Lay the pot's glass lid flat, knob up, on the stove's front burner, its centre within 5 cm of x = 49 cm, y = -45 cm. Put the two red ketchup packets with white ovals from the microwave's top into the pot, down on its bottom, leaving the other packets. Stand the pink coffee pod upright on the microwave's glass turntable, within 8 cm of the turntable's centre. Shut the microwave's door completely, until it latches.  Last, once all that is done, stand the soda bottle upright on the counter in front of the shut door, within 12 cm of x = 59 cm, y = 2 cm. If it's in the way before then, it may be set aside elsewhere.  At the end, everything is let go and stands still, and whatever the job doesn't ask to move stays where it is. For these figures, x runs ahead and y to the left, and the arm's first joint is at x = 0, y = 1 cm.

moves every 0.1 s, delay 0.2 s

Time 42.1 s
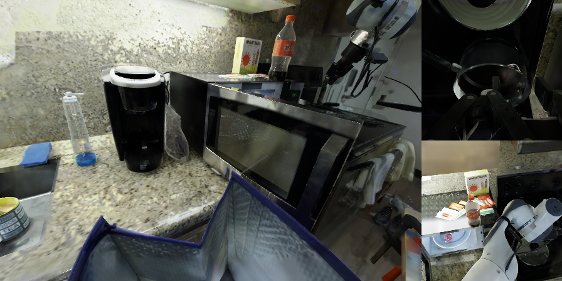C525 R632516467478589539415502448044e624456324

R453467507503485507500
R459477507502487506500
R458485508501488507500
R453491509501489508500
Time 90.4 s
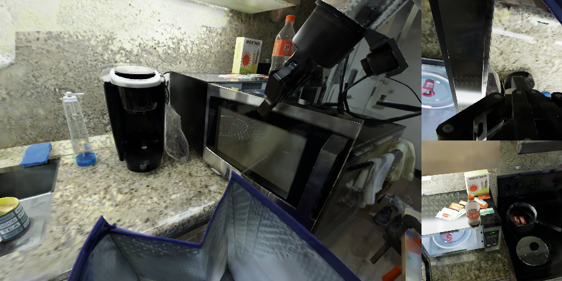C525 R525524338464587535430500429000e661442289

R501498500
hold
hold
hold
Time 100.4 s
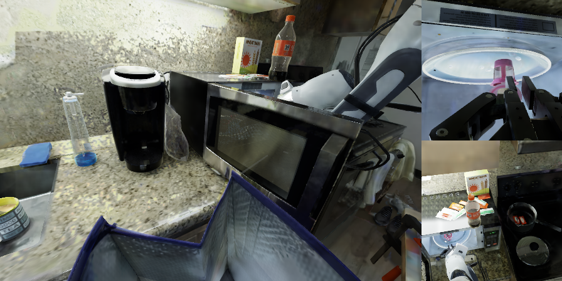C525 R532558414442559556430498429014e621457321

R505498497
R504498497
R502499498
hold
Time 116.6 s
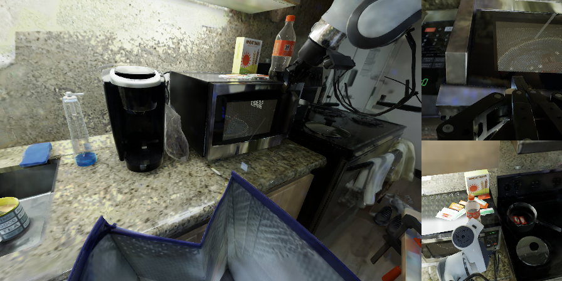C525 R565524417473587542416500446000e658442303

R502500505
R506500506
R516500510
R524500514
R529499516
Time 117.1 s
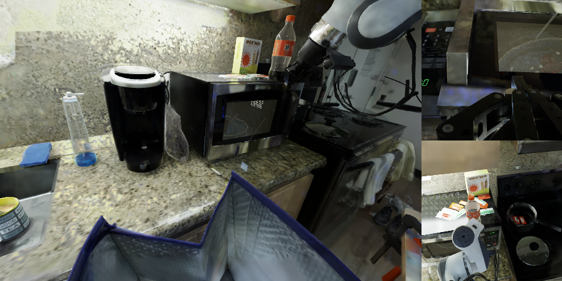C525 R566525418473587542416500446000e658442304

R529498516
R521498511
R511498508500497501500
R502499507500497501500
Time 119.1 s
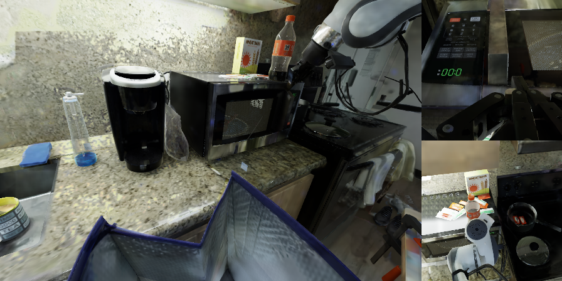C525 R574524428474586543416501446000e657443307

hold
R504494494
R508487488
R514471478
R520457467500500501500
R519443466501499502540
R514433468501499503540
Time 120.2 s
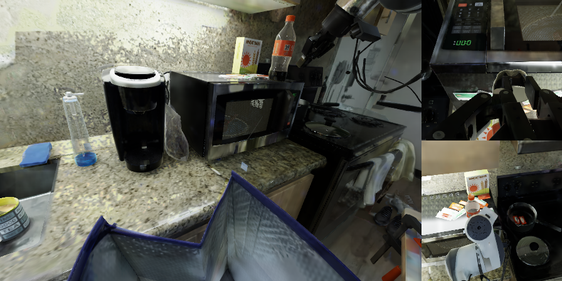C525 R578499422470583548416500446027e669442297

R492432502502499501519
R487433508502499501510
R481435514501498500500
R476436520501498500500
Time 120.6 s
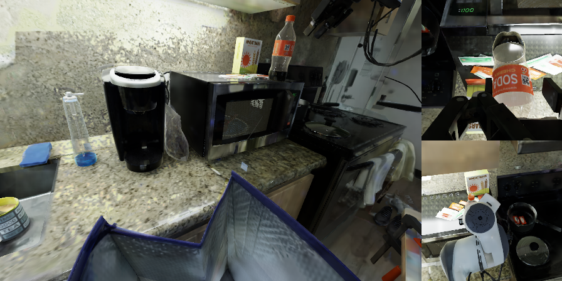C525 R579474422466578553415500447060e672443295

R474448521
R474459520499497500500
R479477514498496499500
R484490507498496499500
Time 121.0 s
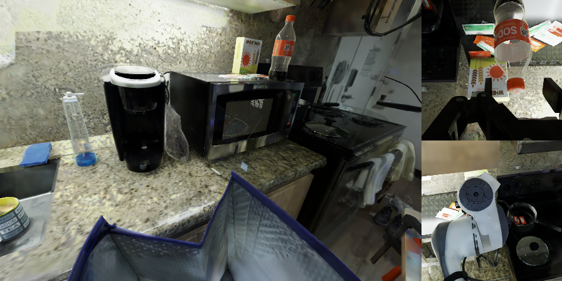C525 R576458427466575556415500448060e668442298

R488498502497496499500
R491501498497496499500
R492501496496496499500
R493501495496496499500
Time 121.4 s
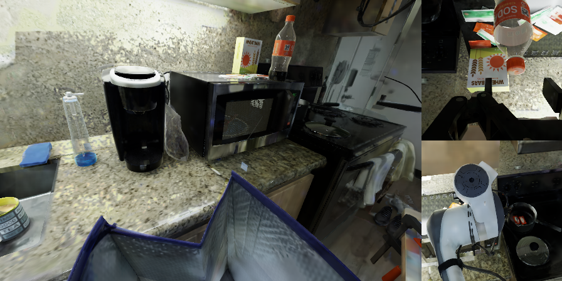C525 R573453431466575557415501448060e663442301

R494501496497497500500
R495501498
R498501499
R499501500
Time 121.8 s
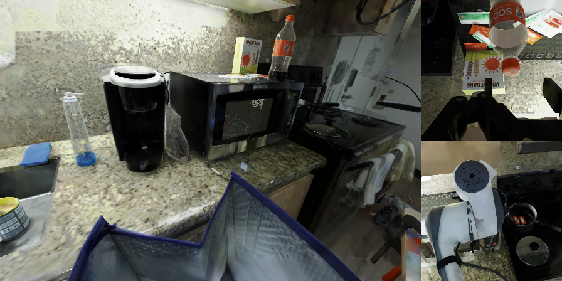C525 R572454430465577554416500445060e662442302

hold
hold
hold
hold
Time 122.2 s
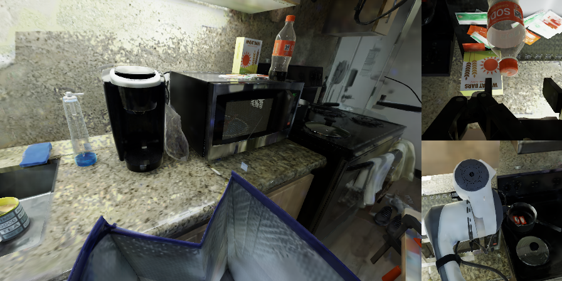C525 R571454430465577553416500445060e661442303

R498506504
R495512509
R490522517
R485529523
R485526523
R486525522
R488521519
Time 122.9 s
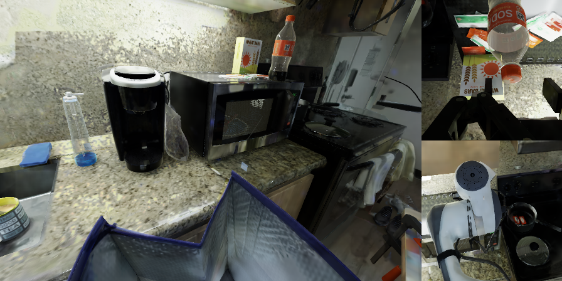C525 R569459433465578552416499445060e659443305

R491514514
R494510511
R495507509
R497504506
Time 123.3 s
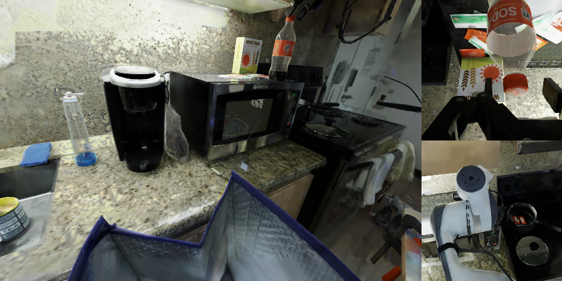C525 R566466438466578552416500445060e655443308

R498502505
R499500504
R499500503
R499500503502500501460
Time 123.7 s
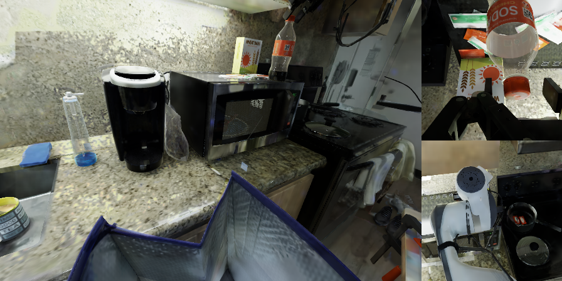C525 R565468439466578552416500445060e654443309

R499500503502500501460
R500501502502500501460
R500502501501500501460
R501502500501500500463
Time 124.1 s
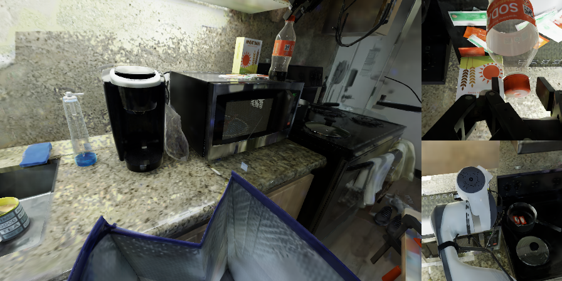C525 R565467440465577553416500445037e654443309

R502502499500500500471
R502502499500500500471
R502502498500500500471
R502502498
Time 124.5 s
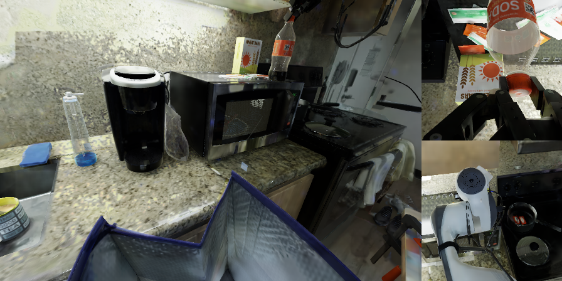C525 R565467440465576554416500445029e654443309

R502502498
R502502498
R502502498
R501496499
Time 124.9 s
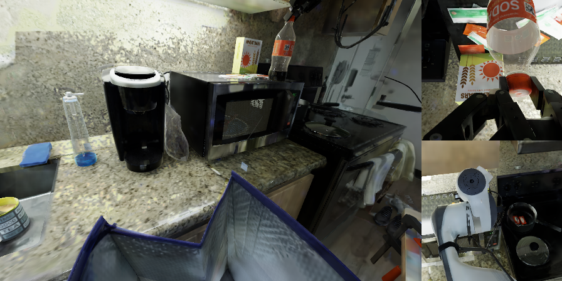C525 R565467440464576554416499445029e654443309

R501491499
R501485499
R501480499
R501480499
R500480500
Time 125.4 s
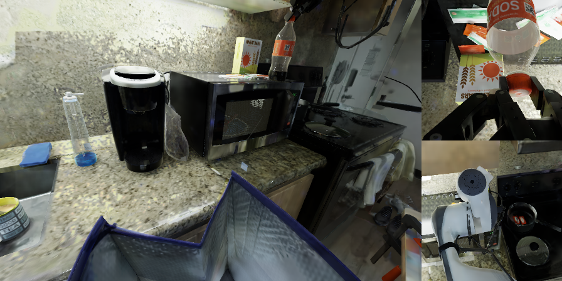C525 R565467440464576554416499445029e654443308

R499483501
R499485501
R499486501
R499486501
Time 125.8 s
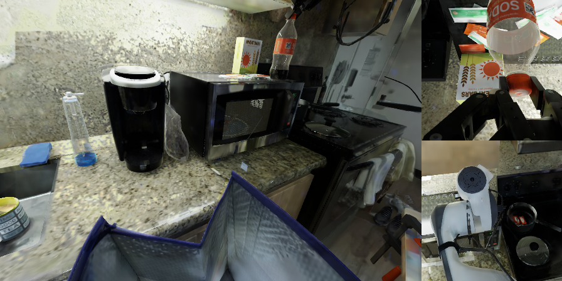C525 R565465440464577554416500445029e654443308

R499488501
R498492502
R497497502
R497500503
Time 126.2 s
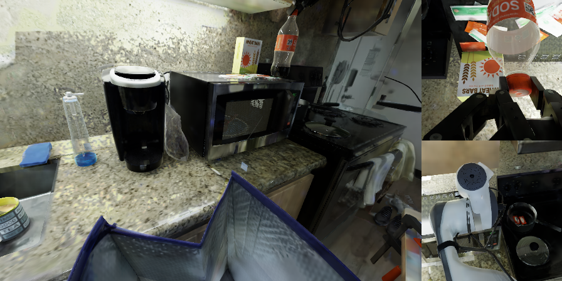C525 R566462439465577554416500445029e654443309

R497502503
R498502502
hold
hold
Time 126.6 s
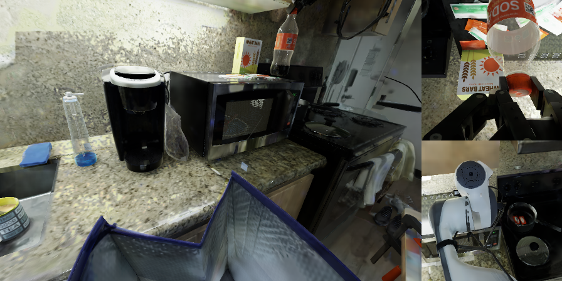C525 R565462440465577554416500445029e653444309

hold
hold
hold
hold
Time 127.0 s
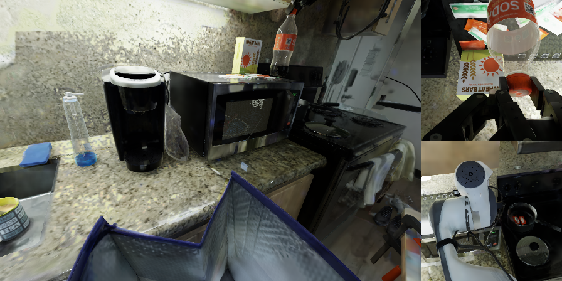C525 R565462440465577554416500445029e653444309

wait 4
R500500489
R500499480
R501499466
R503500454
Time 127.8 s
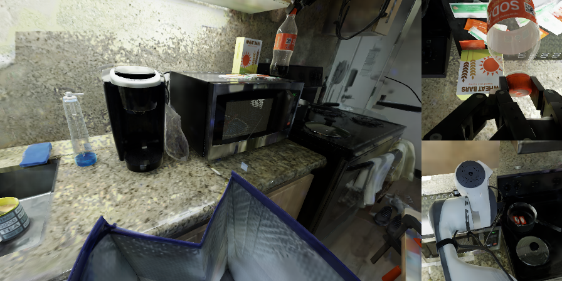C525 R564461439464577554417500445029e654443308

R506501447
R508503457
R509507456
R509511456
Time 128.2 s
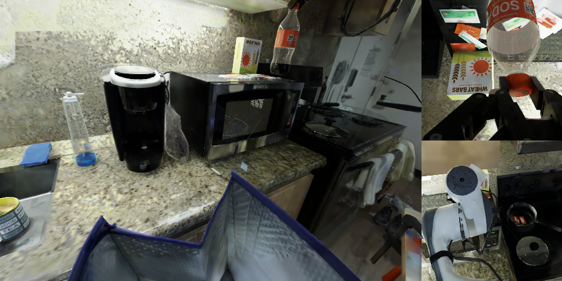C525 R562460428463576553417499444029e659442303

R508513454
R506521453
R505527453500502499490
R506528461
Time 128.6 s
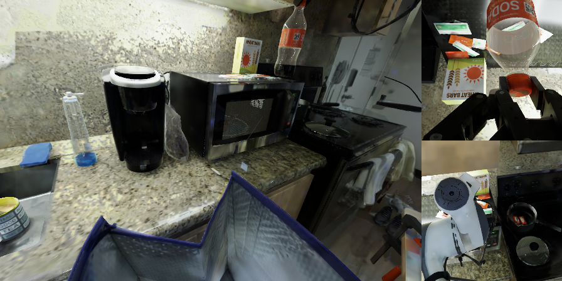C525 R562461416463577553417499444029e665442297

R504534468
R502540474501502500490
R501543478
R500547481
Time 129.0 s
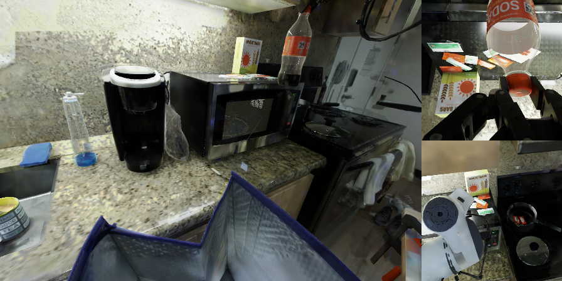C525 R562469406464578551417499444029e670443292

R499548484501502500490
R500549485
R501536489
R502537490
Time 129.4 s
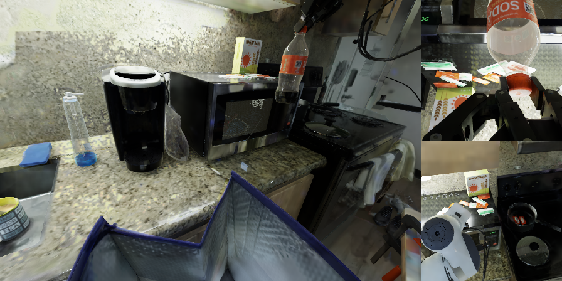C525 R560483401465579550417499444029e672443290

R502539491
R502545490502502500490
R503535491
R502537492
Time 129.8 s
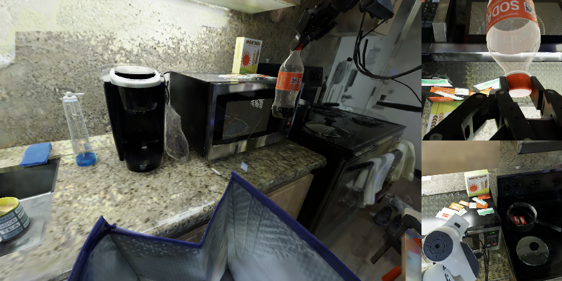C525 R559494399466580550417499444029e672443290

R501539494
R501546495
R500537496
R500540498
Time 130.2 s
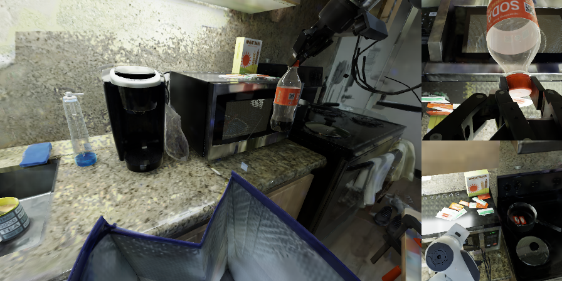C525 R560505397466580550417499445029e671443289

R499541499
R499547499
R499539498
R498540498
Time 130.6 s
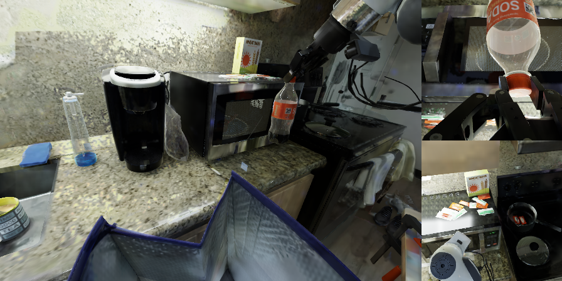C525 R560516397467580550416500445029e669442290

R498537497
R498536497
R498534497
R498527497
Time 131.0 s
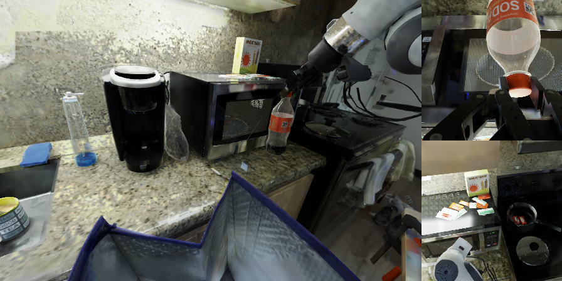C525 R560527397467580551416500445029e665442293

R497523496
R497519496
R497517495
R498515495
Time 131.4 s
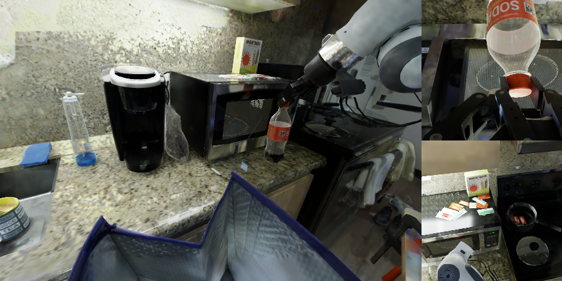C525 R560534398467580551416500446029e661442295

R498514495
R498513495
R498513494
R497512494
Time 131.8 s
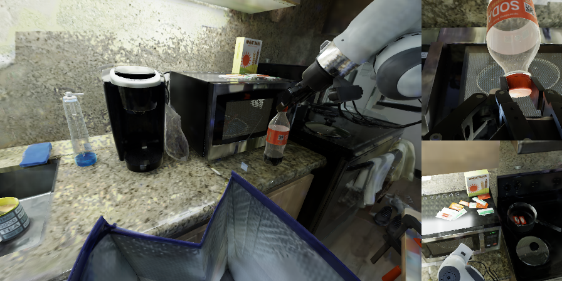C525 R560537398468580551416501446029e660442296

R497510494
R497507494
R498505494
R498505494
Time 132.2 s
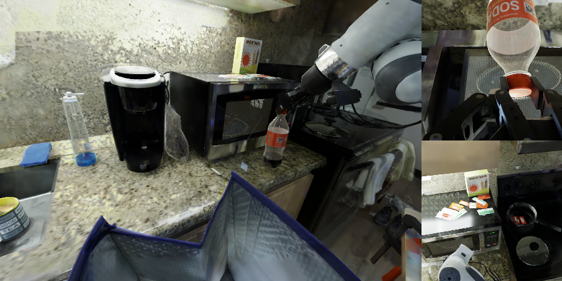C525 R560539398468579551416501446029e658442297

R498505494
R498505494
R498505494
R499505495
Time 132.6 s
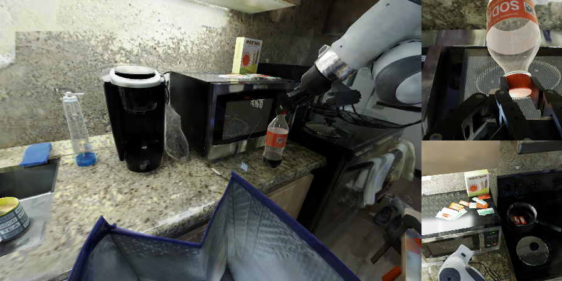C525 R560539398467579552416500446029e658442297

R500505496
R501505496
R501505497
R501504497
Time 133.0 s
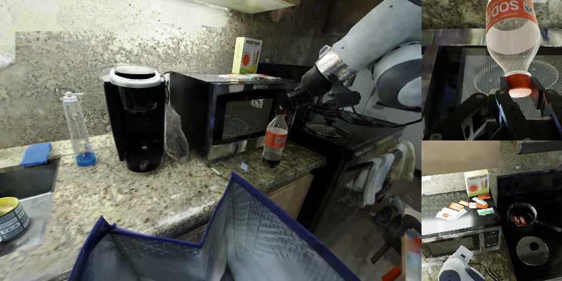C525 R559539397466578552416500445029e658442297

R502504497
R502504497
R502504497
R502504497
R502504498
R501504498
R501504498
R502504498
R502504498499500499531
R502504498499500499531
R502504498499500499531
R499498501500500500522
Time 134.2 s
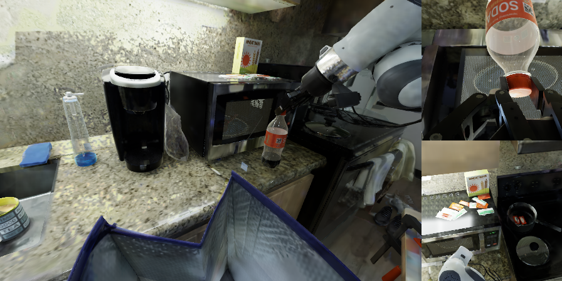C525 R560541396466579551416500445038e658442297

R497492505501500501513
R496490505
R496491505
R497492504
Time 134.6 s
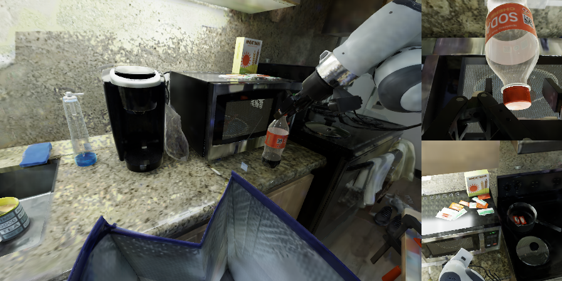C525 R560542395467579551416500445060e658442297

R499495502
hold
hold
hold
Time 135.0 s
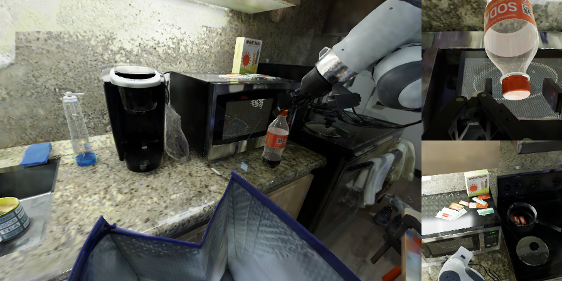C525 R559540396466579552416500445060e658442297

hold
R503497497
R504493495
R508481489
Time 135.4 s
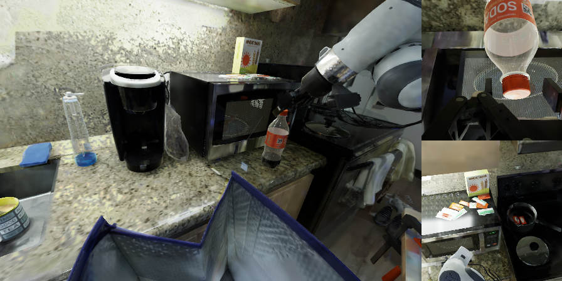C525 R559540396466579551416499446060e659442297

R514472483
R518464477
R522460472
R522466474
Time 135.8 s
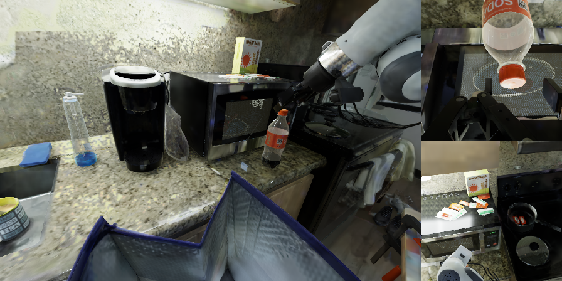C525 R560534394465579551416499445060e663442293

R520474478
R516487485
R511497491
R508503495
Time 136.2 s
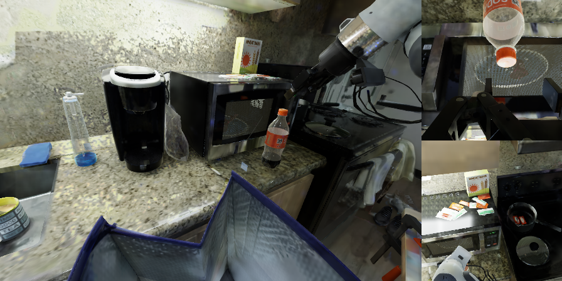C525 R563523389465578552416499445060e672443286

R506505497
R505505497
R504504497
R504503498
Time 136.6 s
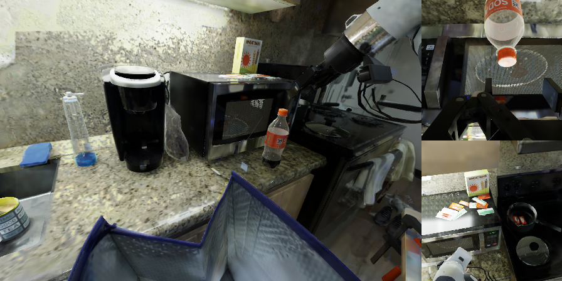C525 R564523388465578552416499445060e674444285

R503501498
R502499499
hold
hold
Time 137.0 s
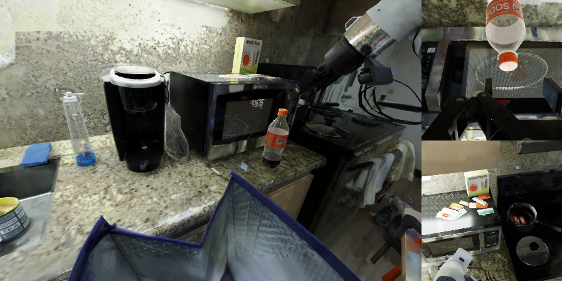C525 R565524387466579551416500445060e674444285

hold
hold
hold
hold
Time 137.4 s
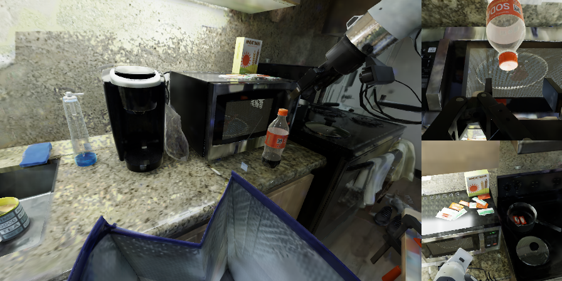C525 R566524387466579551416500445060e675444284

hold
hold
hold
hold
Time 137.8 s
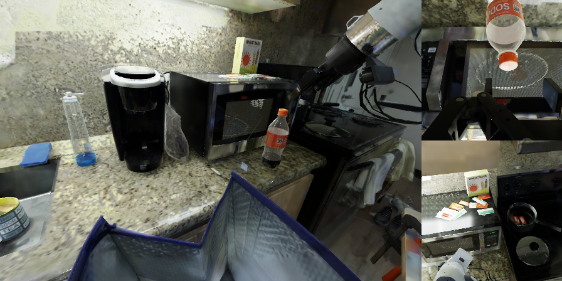C525 R566524387466579551416500445060e675444284

hold
hold
hold
hold
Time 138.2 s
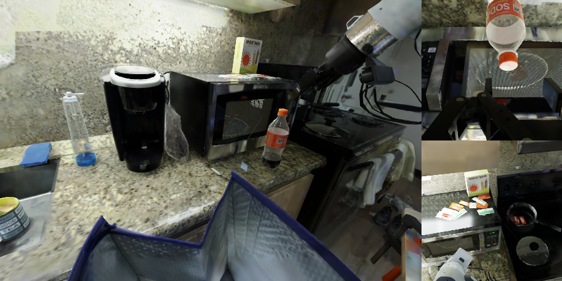C525 R566524387466579551416500445060e675444284

hold
hold
hold
hold
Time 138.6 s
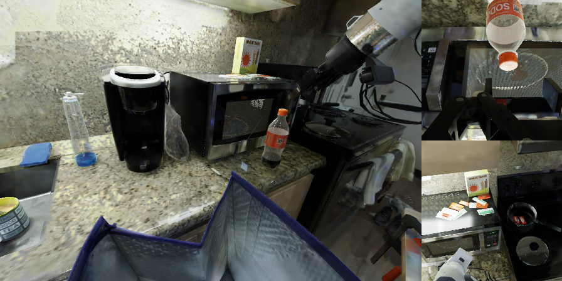C525 R566524387466579551416500445060e675444284

done
